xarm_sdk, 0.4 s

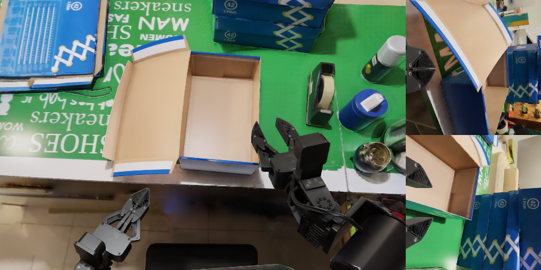R 408 -146 178, 86 20 -47, 22 -97 -1, 45. L 259 144 67, 84 -41 -35, -44 -90 0, 0. Camera 161 -2 797, 34 1 -94, 3 -100 0
right.set_servo_cartesian([408.3, -145.7, 178.2, -179.1, -61.8, 12.1])
right.set_gripper_position(370)
left.set_servo_cartesian([258.6, 144.3, 67.5, 179.5, -69.5, -25.5])
left.set_gripper_position(0)

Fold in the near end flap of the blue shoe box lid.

right.set_servo_cartesian([413.6, -146.3, 174.6, -179.7, -61.9, 11.3])
right.set_gripper_position(363)
left.set_servo_cartesian([263.2, 142.2, 66.2, 180.0, -69.9, -25.9])
